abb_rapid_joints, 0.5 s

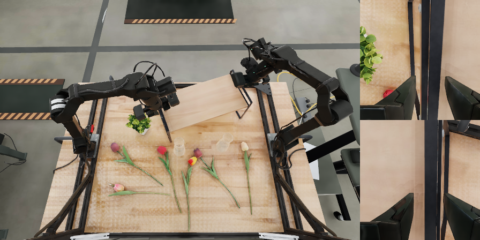R joints -60 87 72 -61 -15 13, 256 -270 170, 10 35 -93, 32 -90 -30, 29. L joints 17 104 92 -66 -2 -92, 122 96 169, 11 -19 -98, 33 -92 22, 29. Camera -255 12 917, 41 0 -91, 0 -100 0
T_ROB_R: MoveAbsJ [-59.9,87.0,72.2,-60.7,-14.7,12.7], vmax, fine, tool0;
T_ROB_R: g_MoveTo 29.0;
T_ROB_L: MoveAbsJ [17.4,104.2,91.6,-66.2,-2.5,-91.6], vmax, fine, tool0;
T_ROB_L: g_MoveTo 28.9;

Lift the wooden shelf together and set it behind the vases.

T_ROB_R: MoveAbsJ [-61.9,85.5,78.5,-69.1,-15.1,11.1], vmax, fine, tool0;
T_ROB_R: g_MoveTo 45.2;
T_ROB_L: MoveAbsJ [17.3,102.9,97.8,-73.5,-2.4,-91.8], vmax, fine, tool0;
T_ROB_L: g_MoveTo 45.3;
